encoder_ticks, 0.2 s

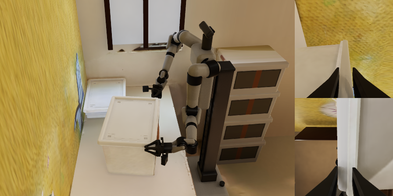R joints -30 68 -81 -117 117 4 -40, 303 -15 279, 42 91 0, 0 0 -100, 20. L joints 3 -4 77 -95 90 83 1, 395 458 279, 100 -8 -2, 2 0 100, 19. Camera 504 1585 1381, -8 -82 -56, -100 10 0
1710,2824,1128,722,3378,2089,1588,20,2077,2002,2928,968,3074,2987,2061,19

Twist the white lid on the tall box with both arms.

1679,2800,1179,798,3389,2204,1570,0,2128,1926,2936,871,3122,2956,2096,0
